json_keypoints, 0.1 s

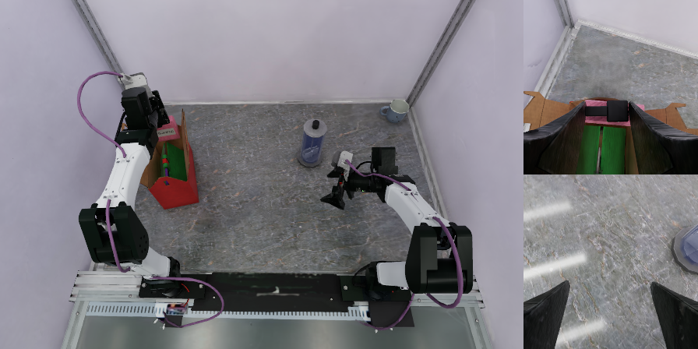R 283 -171 126, 28 86 -43, 95 -32 -1, 86. L 473 371 265, 88 27 -39, 30 -95 3, 43. Camera -153 -5 970, 50 4 -87, 2 -100 -4
{"right": {"points": [249.7, -274.3, 177.4, 233.0, -154.7, 126.4, 333.6, -188.2, 125.1]}, "left": {"points": [367.0, 338.8, 311.4, 482.3, 340.9, 265.6, 463.0, 401.4, 263.7]}}

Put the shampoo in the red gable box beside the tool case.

{"right": {"points": [249.7, -274.3, 177.6, 233.1, -154.6, 126.5, 333.8, -188.3, 125.2]}, "left": {"points": [370.0, 341.3, 300.8, 481.7, 353.9, 254.5, 470.3, 390.8, 253.1]}}
